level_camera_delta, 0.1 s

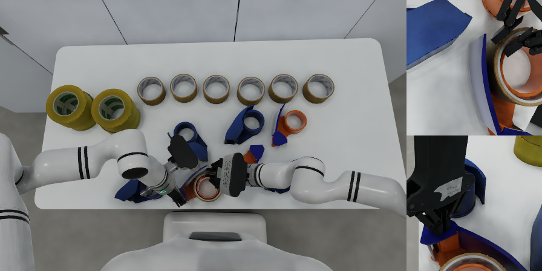R -13 795 81, -63 77 11, 17 -1 99, 7. L -102 788 13, 14 97 -20, 56 -24 -79, 0. Camera 849, -4 97 24, 100 4 0

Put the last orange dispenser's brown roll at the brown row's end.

R500500500500500500493 L497504497499500501500
